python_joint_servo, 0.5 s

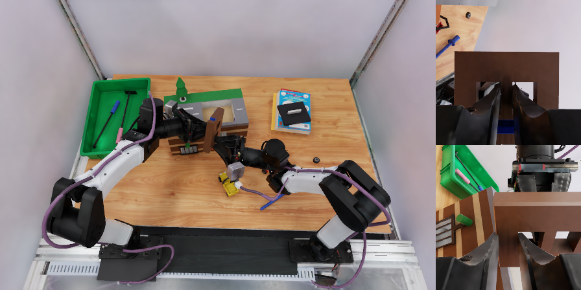R joints 40 92 34 63 -41 -62, 280 39 212, 16 98 6, 40 -12 91, 22. L joints -18 80 53 1 41 -88, 318 55 246, 44 -84 -33, 40 -14 91, 12. Camera -164 19 960, 51 1 -86, 2 -100 0
right.servo_j([0.698, 1.613, 0.600, 1.103, -0.712, -1.086])
right.gripper.move(0.022)
left.servo_j([-0.316, 1.393, 0.924, 0.013, 0.716, -1.541])
left.gripper.move(0.012)

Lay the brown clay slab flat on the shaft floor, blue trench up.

right.servo_j([0.693, 1.607, 0.588, 1.110, -0.718, -1.084])
right.gripper.move(0.038)
left.servo_j([-0.316, 1.393, 0.924, 0.013, 0.712, -1.541])
left.gripper.move(0.000)
